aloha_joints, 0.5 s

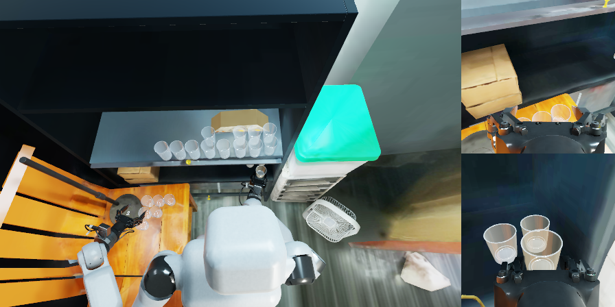R joints -64 69 -6 96 40 -9 56, 505 -203 78, 81 -28 -51, -33 -94 0, 54. L joints 114 -60 -83 -114 -28 23 54, 297 440 250, 74 -33 -58, -39 -92 1, 88. Camera -3 -12 1447, 43 -1 -90, -6 -100 -1
[1.984, -1.056, -1.443, -1.997, -0.480, 0.395, 0.948, 1.00, -1.109, 1.199, -0.113, 1.679, 0.706, -0.157, 0.981, 0.61]

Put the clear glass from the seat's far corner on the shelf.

[1.984, -1.056, -1.443, -1.997, -0.480, 0.395, 0.948, 1.00, -1.095, 1.215, -0.072, 1.585, 0.699, -0.119, 0.920, 0.48]
